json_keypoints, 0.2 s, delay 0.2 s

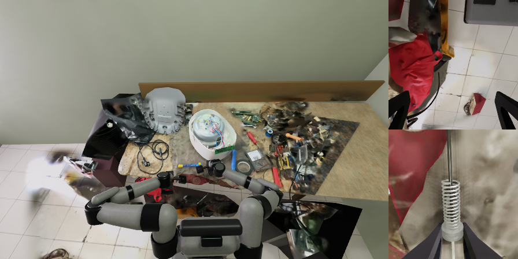R 423 -81 18, 4 1 -100, 98 19 4, 20. L 303 196 91, -2 2 -100, -100 -4 2, 89. Camera -95 52 1135, 63 -2 -78, -2 -100 0
{"right": {"points": [418.3, -82.4, 138.4, 403.1, -85.1, 17.7, 442.6, -77.5, 19.3]}, "left": {"points": [304.9, 193.5, 210.7, 248.3, 193.9, 91.7, 357.2, 198.4, 89.8]}}

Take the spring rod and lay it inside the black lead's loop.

{"right": {"points": [406.0, -68.6, 179.2, 404.3, -66.1, 58.9, 423.7, -61.3, 60.4]}, "left": {"points": [307.4, 211.0, 222.5, 265.2, 212.8, 99.1, 365.9, 197.2, 106.8]}}
